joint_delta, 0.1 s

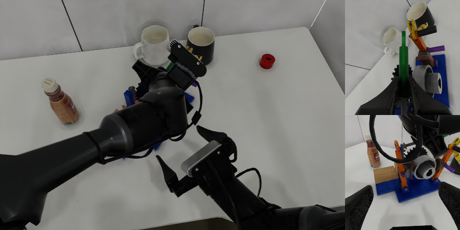R joints 66 92 -25 46 -53 -25, 252 -23 167, 81 51 -29, 54 -84 5, 99. L joints -54 110 -85 58 49 -40, 402 5 200, 77 0 -64, -45 -71 -55, 14. Camera 24 15 687, 50 -4 -86, -8 -100 0

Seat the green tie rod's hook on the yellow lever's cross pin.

R500500500500500500501 L498494506503508498486
